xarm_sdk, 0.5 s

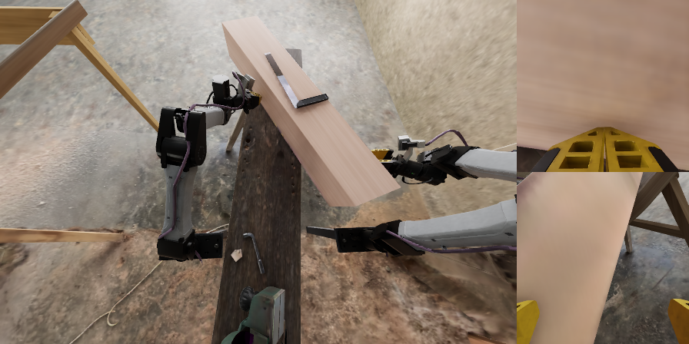R 285 -345 82, 53 79 -33, 60 -61 -51, 93. L 596 57 59, 42 -89 -19, -86 -46 24, 0. Camera 78 91 565, 32 -4 -95, -3 -100 3
right.set_servo_cartesian([285.0, -345.2, 81.9, -122.5, -52.7, -6.8])
right.set_gripper_position(839)
left.set_servo_cartesian([596.2, 57.0, 59.1, 128.1, -71.9, -11.4])
left.set_gripper_position(0)

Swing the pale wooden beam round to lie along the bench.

right.set_servo_cartesian([247.6, -301.6, 77.5, -118.7, -46.2, -5.3])
right.set_gripper_position(850)
left.set_servo_cartesian([592.8, 24.3, 74.1, 124.3, -74.9, -13.8])
